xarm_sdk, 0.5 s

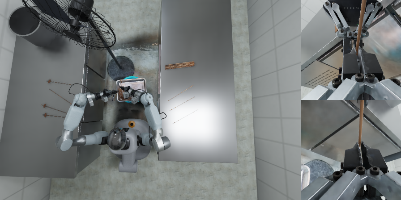R 480 26 939, 40 83 -39, 69 0 72, 3. L 435 30 979, 32 -90 -30, -69 -1 -72, 2. Camera 238 -254 2109, 11 1 -99, 3 -100 0
right.set_servo_cartesian([480.2, 25.8, 938.8, 118.3, -35.1, 137.1])
right.set_gripper_position(32)
left.set_servo_cartesian([435.1, 29.6, 979.3, -112.5, -38.7, -145.9])
left.set_gripper_position(20)

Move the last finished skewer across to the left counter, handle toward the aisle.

right.set_servo_cartesian([480.3, 24.8, 938.9, 118.3, -35.1, 137.5])
right.set_gripper_position(145)
left.set_servo_cartesian([435.0, 29.6, 979.2, -112.6, -38.7, -145.8])
left.set_gripper_position(0)
